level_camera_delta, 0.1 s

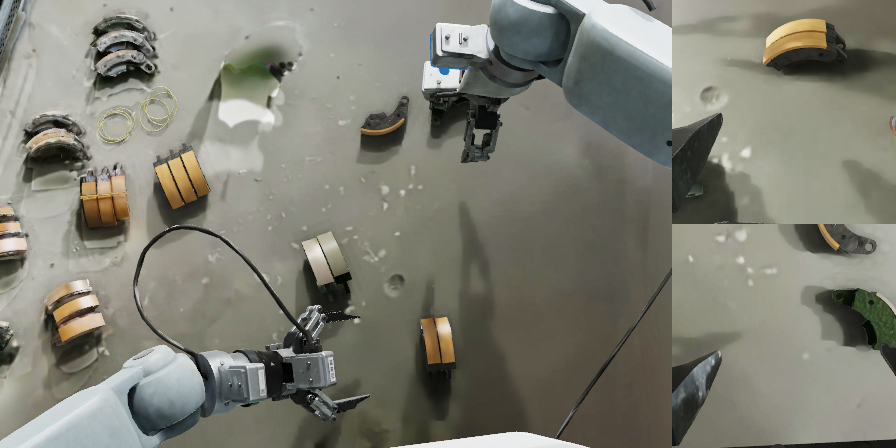R 167 1225 340, -12 99 -12, 3 12 99, 101. L 37 1277 42, 80 58 16, 13 10 -99, 101. Camera 1331, 0 99 17, 100 0 0

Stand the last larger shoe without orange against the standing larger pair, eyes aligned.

R497502497496531497500 L483487498500500500501
